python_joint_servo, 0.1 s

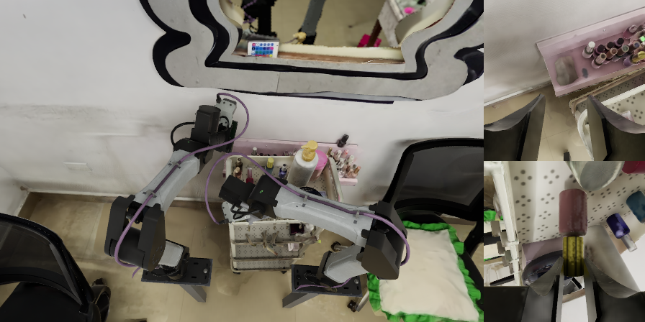R joints 66 84 67 -67 25 -44, 186 -48 251, 42 -9 -90, 87 33 37, 20. L joints -16 79 58 -13 4 2, 387 113 285, 78 -28 -55, -34 -94 0, 43. Camera -158 41 1016, 53 1 -85, 6 -100 2
right.servo_j([1.147, 1.474, 1.175, -1.169, 0.434, -0.768])
right.gripper.move(0.020)
left.servo_j([-0.273, 1.378, 1.019, -0.224, 0.061, 0.036])
left.gripper.move(0.043)

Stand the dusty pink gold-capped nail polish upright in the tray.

right.servo_j([1.198, 1.514, 1.219, -1.342, 0.504, -0.905])
right.gripper.move(0.008)
